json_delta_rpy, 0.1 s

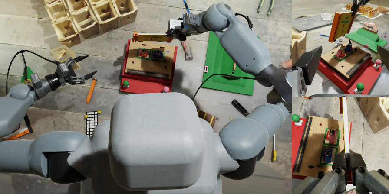R 499 -84 263, 10 58 -81, 99 -2 11, 6. L 371 230 296, 46 -87 -17, -86 -48 16, 79. Camera 13 18 1544, 17 -1 -99, -3 -100 0

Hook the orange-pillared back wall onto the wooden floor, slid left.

{"right": {"position": {"x": 0.1, "y": -1.6, "z": -11.7}, "rotation": {"roll": -1.7, "pitch": 2.1, "yaw": -2.9}, "grip": 0.00}, "left": {"position": {"x": 0.4, "y": -0.5, "z": 0.4}, "rotation": {"roll": 0.1, "pitch": 0.0, "yaw": -0.1}, "grip": 0.79}}
